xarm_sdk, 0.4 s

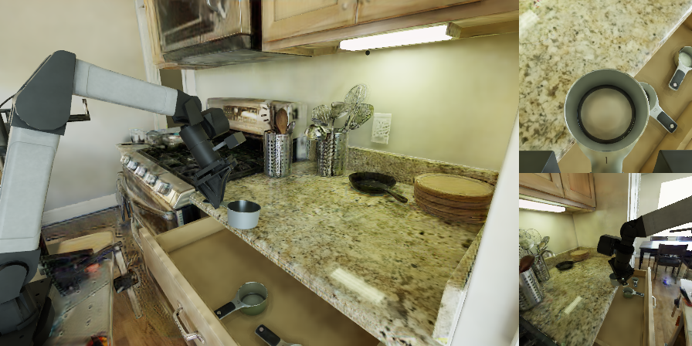R 401 66 80, 35 -39 -85, -59 -80 12, 23. Camera 222 -498 361, 45 83 -33, 87 -48 -3
arm.set_servo_cartesian([401.0, 66.4, 80.4, 172.0, -30.7, -32.5])
arm.set_gripper_position(264)

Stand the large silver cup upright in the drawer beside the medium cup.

arm.set_servo_cartesian([346.3, 136.4, 66.3, 177.8, -37.0, -66.8])
arm.set_gripper_position(0)
